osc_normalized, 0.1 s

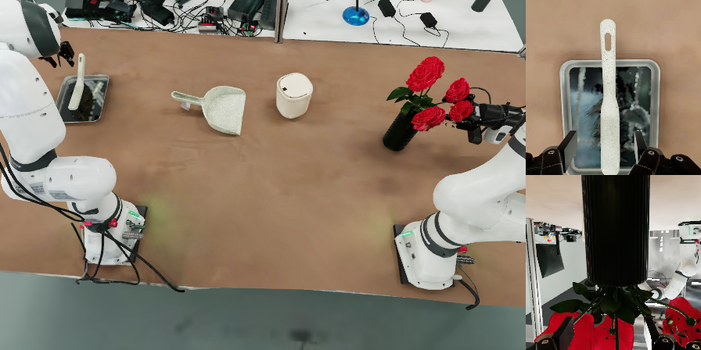R 419 -574 230, 14 99 1, -99 14 0, 75. L 572 848 170, 4 -2 -100, 12 -99 2, 60. Camera -289 14 1030, 45 2 -89, 7 -100 1

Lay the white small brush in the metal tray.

[-0.007, -0.054, -0.013, 0.000, 0.000, 0.000, -0.78, -0.001, -0.001, 0.002, 0.000, 0.000, 0.000, -0.41]
